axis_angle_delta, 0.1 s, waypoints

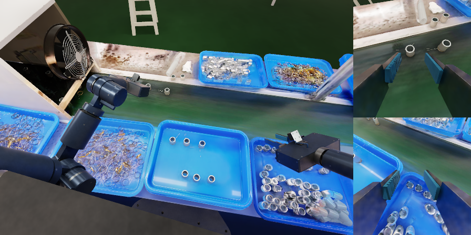R 497 -265 110, 56 43 -71, 61 -80 0, 43. L 665 316 59, 69 -14 -71, -21 -98 -1, 42. Base. Head 14 57. Camera 152 21 675, 52 12 -85, 25 -97 1

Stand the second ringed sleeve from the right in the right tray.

right position: 0.0 0.0 0.0; rotation: 0.13 -0.36 0.92 0.6; gripper: 4.3
left position: 1.0 0.1 -1.2; rotation: -0.23 0.26 0.94 0.1; gripper: 4.3
base: 0.0 0.0 0.0
head: -0.2 -0.7
